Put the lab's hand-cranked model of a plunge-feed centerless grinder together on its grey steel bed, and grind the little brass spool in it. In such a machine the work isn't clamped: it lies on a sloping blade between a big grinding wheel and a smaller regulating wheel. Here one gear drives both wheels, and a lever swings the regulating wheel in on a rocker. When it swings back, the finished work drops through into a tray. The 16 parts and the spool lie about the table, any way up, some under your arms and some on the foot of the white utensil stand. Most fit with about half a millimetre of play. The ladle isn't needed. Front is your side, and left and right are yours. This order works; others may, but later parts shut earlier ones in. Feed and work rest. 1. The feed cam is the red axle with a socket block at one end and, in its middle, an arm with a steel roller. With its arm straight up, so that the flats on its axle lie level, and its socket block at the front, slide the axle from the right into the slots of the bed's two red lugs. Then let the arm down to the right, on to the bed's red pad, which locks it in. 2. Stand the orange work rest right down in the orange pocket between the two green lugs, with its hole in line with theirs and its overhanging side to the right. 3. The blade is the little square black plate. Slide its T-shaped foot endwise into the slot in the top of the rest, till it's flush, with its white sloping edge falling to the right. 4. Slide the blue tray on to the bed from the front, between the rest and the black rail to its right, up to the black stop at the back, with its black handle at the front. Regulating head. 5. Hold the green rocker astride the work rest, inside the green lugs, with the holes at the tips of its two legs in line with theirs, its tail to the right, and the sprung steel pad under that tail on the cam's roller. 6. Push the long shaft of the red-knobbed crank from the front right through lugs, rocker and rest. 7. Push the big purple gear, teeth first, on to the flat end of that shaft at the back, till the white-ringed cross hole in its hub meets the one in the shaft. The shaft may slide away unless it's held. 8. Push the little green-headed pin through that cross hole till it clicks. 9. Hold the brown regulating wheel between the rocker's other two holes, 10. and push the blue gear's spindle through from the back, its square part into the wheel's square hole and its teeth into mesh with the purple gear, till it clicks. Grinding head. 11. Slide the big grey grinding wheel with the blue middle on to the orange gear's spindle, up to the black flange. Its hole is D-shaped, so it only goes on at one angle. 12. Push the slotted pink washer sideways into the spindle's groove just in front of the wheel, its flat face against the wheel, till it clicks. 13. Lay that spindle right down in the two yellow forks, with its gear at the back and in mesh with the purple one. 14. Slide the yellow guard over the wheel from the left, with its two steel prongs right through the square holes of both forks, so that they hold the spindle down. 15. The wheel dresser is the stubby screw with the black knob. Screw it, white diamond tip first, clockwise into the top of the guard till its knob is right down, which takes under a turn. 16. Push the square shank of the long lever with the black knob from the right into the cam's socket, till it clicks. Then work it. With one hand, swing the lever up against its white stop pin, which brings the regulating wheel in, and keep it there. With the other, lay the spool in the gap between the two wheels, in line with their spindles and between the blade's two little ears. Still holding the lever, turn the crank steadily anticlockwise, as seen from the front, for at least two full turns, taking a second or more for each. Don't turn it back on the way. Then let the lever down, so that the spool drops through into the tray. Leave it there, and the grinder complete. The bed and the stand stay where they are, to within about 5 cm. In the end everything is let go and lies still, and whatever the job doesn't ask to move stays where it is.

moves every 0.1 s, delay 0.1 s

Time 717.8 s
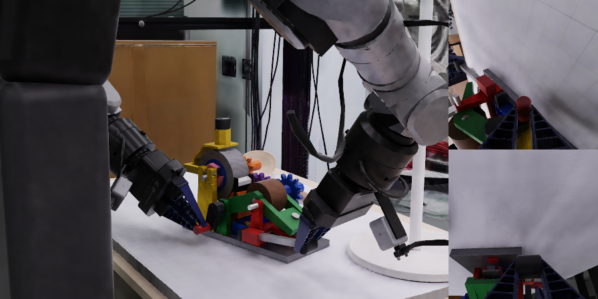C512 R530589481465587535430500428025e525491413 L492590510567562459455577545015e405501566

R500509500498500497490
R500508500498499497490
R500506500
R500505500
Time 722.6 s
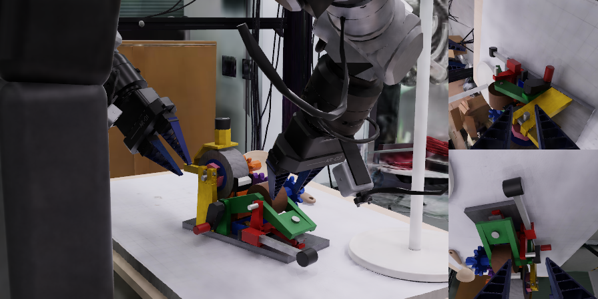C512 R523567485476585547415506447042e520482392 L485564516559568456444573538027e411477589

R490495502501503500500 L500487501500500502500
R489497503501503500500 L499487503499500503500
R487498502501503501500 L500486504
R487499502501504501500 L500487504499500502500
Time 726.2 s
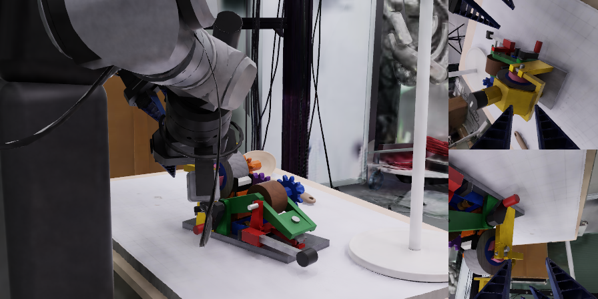C512 R486564501490570571402503483042e482497386 L480550536547575453430564531027e413448596

R495504499500501500500
R495504500e489501501
R494504499
R496504499499501501500
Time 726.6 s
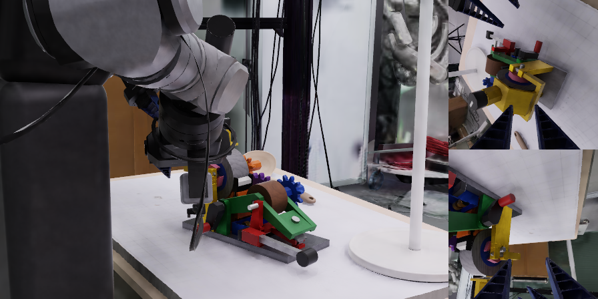C512 R484564502490569572401503484042e479498386 L480550536547575453430564531027e413448596

R496504498
R497503498
R498503497
R499503497
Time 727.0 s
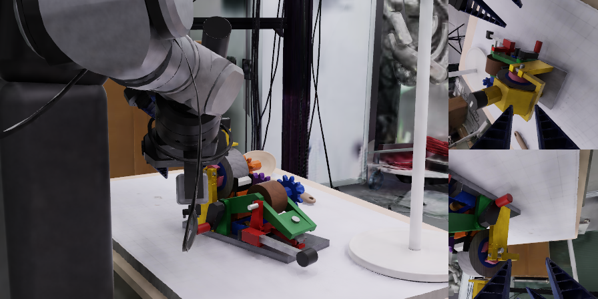C512 R483565503491569572401502485042e478498387 L480550536547575453430564531027e413448596

R499503497
R499503497
R499503497
R499503497
R499502498
R499502498
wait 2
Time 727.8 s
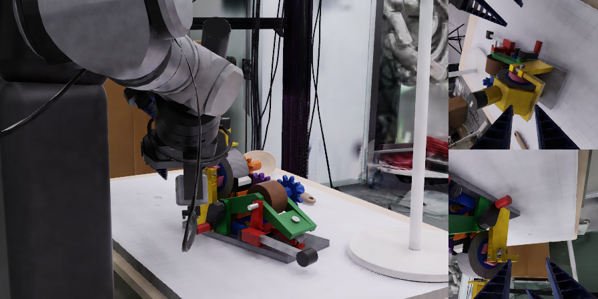C512 R483565502490569571401502485042e478498387 L480550536547575453430564531027e413447597

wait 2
L503499505498501500500
L506499510496502500500
L508499515496502499500
L508499514496502499500
L508499514497502499500
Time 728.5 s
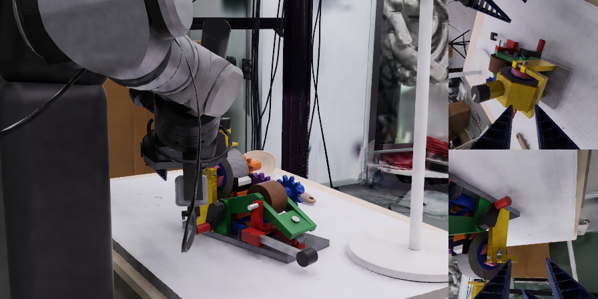C512 R483565502490569571401502485042e478498387 L483550540546571446432567529027e414447597

L508499513497502499500
L508500512496502499500
L508499512496502499500
L509499513496502499500
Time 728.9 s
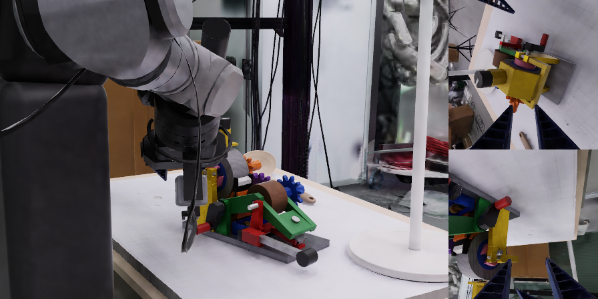C512 R483565502490569571401502485042e478498387 L485549544545568442433569528027e415447597

L509498513496502498500
L510498513496502498500
L507500509496501499500
L507500510496501499500
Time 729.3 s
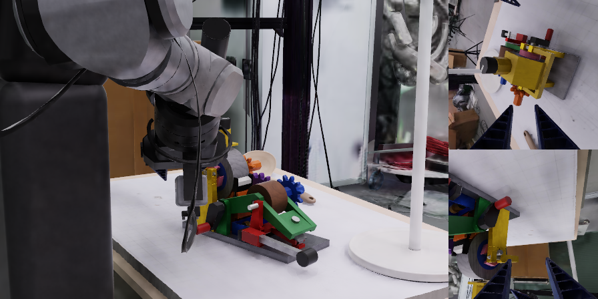C512 R483565502490569571401502485042e478498387 L488548550545562436436572526027e418449597

L507499511496502499500
L508499512497502499500
L508499511497502499500
L508499510497502499500
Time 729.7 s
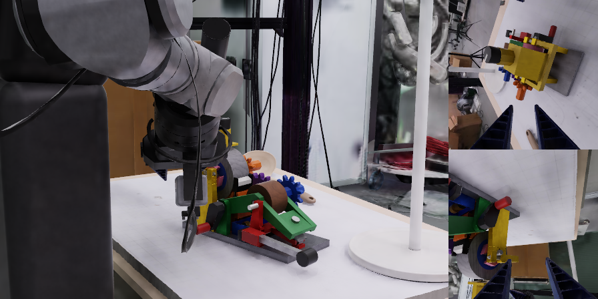C512 R483565502490569571401502485042e478498387 L490548554543558431438575524027e420452597

L507499509497501499500
L507499507497501499500
L506499506
L505500506498501500500
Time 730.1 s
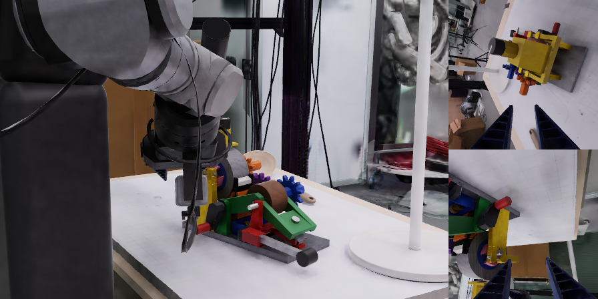C512 R483565502490569571401502485042e478498387 L492548557543555428439576522027e423454597

L505499505498501499500
L505499505498501499500
L504499504
L504500503498500500500
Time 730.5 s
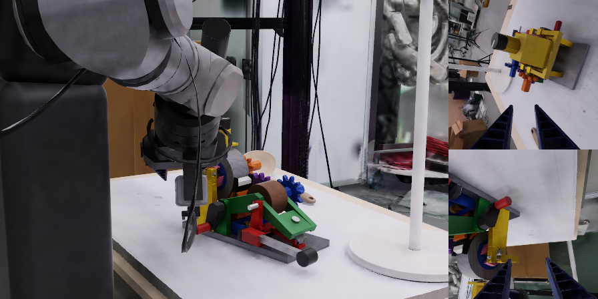C512 R483565502490569571401502485042e478498387 L493547559542553426440577522027e425456597

L504499503
L503499503498501499500
L503500503
L504500503
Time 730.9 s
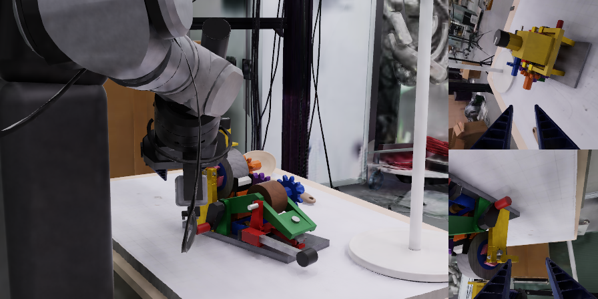C512 R483565502490569571401502485042e478498387 L494547561542551425441578520027e426458596

L503499503498500500500
L504499503
L504500503498501499500
L503500503
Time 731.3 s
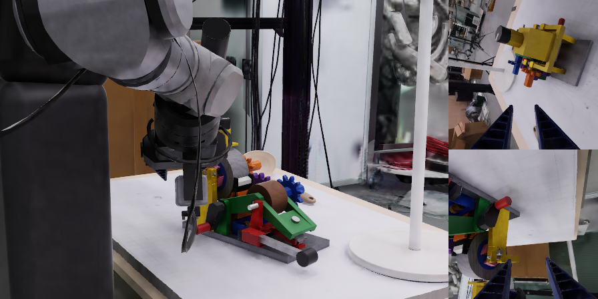C512 R483565502490569571401502485042e478498387 L495547563541549423442579519027e428459596

L503500503
L502500501
L502499499
L502499499
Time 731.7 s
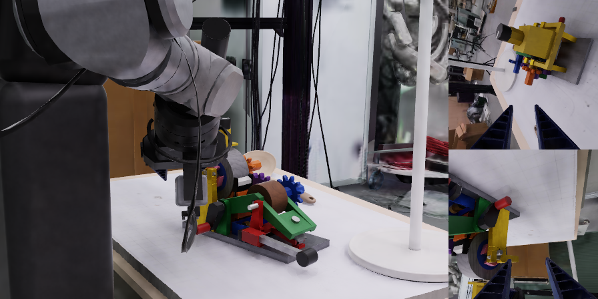C512 R483565502490569571401502485042e478498387 L496547564541549423442579519027e429461596

L502499499
L502500498
L502500498
L502499499
L501499499
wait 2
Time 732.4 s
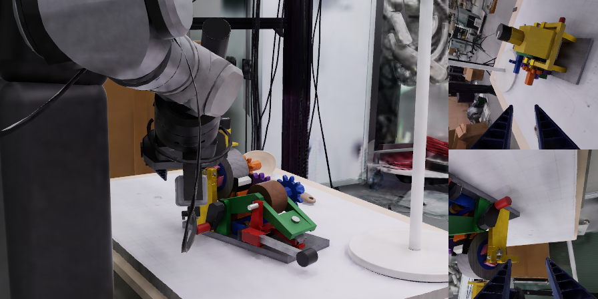C512 R483565502490569571401502485042e478498387 L496547564541549423442579519027e429461596

hold
hold
hold
hold
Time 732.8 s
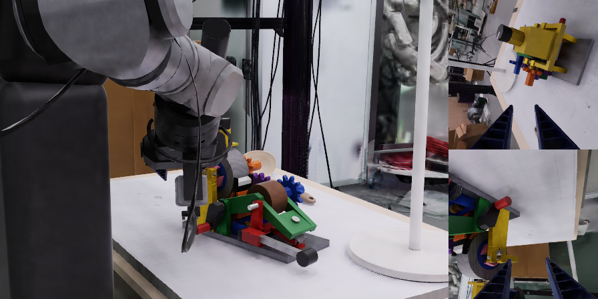C512 R483565502490569571401502485042e478498387 L496547563541549423442579519027e429461596

hold
hold
hold
hold
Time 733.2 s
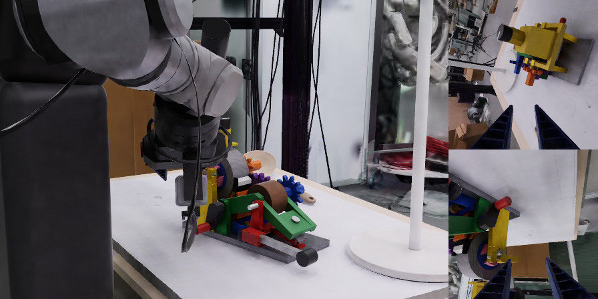C512 R483565502490569571401502485042e478498387 L496547563541548423442579519027e429461596

done
